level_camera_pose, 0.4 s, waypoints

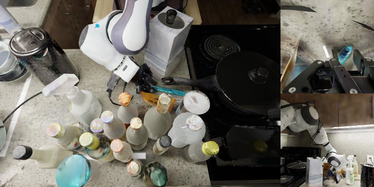R 60 576 318, 66 75 -8, 13 0 99, 34. Camera 592, 0 90 45, 100 0 0
R515644329566575492513500599034

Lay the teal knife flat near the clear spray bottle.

R515644330566575492513499599034
